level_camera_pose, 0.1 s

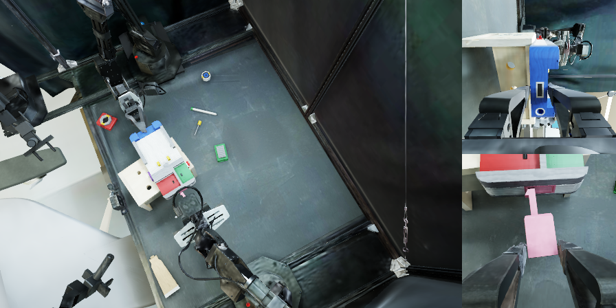R -107 874 111, -37 72 59, 85 0 53, 26. L -276 897 358, 56 2 -83, 1 -100 -2, 22. Camera 1037, 0 95 30, 100 0 0
R473719278463572559585500553026 L431724340556502417501400498022

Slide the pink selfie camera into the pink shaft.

R474723278467574558587499550000 L431724339556502417501400499000
